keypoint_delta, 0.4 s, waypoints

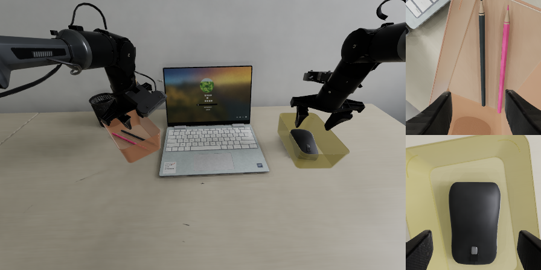R 309 299 406, 2 98 19, 99 1 -16, 74. L -207 300 433, -13 96 26, -50 16 -85, 48. Camera 392, -1 64 77, 100 1 0

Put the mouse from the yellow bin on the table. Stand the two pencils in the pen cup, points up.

R498566511504506474495503475 L493573506513501471508515465
